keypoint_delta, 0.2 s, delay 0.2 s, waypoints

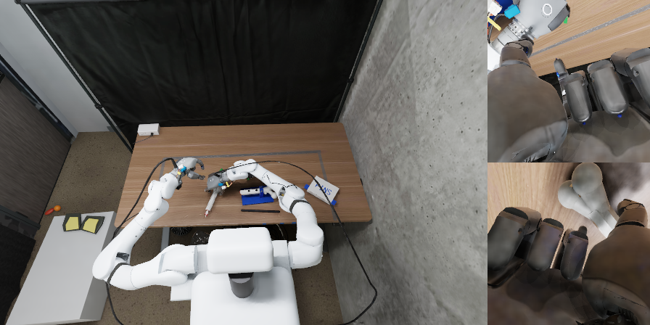R -183 1362 673, 6 99 15, 95 -1 -31, 51, tips -67 -133 234, -65 -197 235, -30 -144 134, -9 -147 131, 10 -154 122. L -219 1097 647, 33 94 6, -20 1 98, 36, tips -62 146 224, -63 194 226, -30 153 127, -9 155 123, 10 161 115. Camera 1392, -1 84 54, 100 1 0

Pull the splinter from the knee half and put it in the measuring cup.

R499508499549499484452500516t506487497i506516498 L501500500501500496498500505
